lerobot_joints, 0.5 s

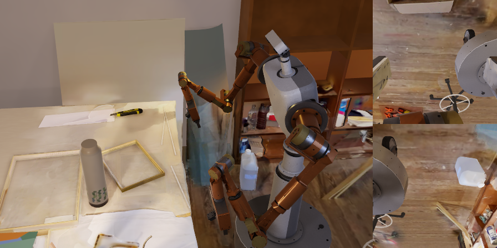R joints 127 -78 -67 -104 11 145 -4, 435 -456 -97, -31 -1 -95, 0 -100 1, 84. L joints 37 81 -91 -118 -45 155 -51, 471 454 25, -17 -2 -99, 2 -100 1, 61. Base. Camera 750 1510 1246, -10 -82 -56, -99 12 0
{"right_j1.pos": 126.8, "right_j2.pos": -78.4, "right_j3.pos": -66.6, "right_j4.pos": -103.8, "right_j5.pos": 10.9, "right_j6.pos": 144.8, "right_j7.pos": -4.1, "right_grip.pos": 100, "left_j1.pos": 37.1, "left_j2.pos": 80.7, "left_j3.pos": -91.1, "left_j4.pos": -117.7, "left_j5.pos": -45.4, "left_j6.pos": 155.0, "left_j7.pos": -50.8, "left_grip.pos": 73, "forward.pos": 0.0, "left.pos": 0.0, "turn_left.pos": 0.0}

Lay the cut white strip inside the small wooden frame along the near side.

{"right_j1.pos": 126.8, "right_j2.pos": -78.4, "right_j3.pos": -66.6, "right_j4.pos": -103.8, "right_j5.pos": 10.9, "right_j6.pos": 144.8, "right_j7.pos": -4.1, "right_grip.pos": 100, "left_j1.pos": 25.8, "left_j2.pos": 70.1, "left_j3.pos": -80.8, "left_j4.pos": -112.7, "left_j5.pos": -61.9, "left_j6.pos": 146.7, "left_j7.pos": -42.1, "left_grip.pos": 53, "forward.pos": 0.0, "left.pos": 0.0, "turn_left.pos": 0.0}
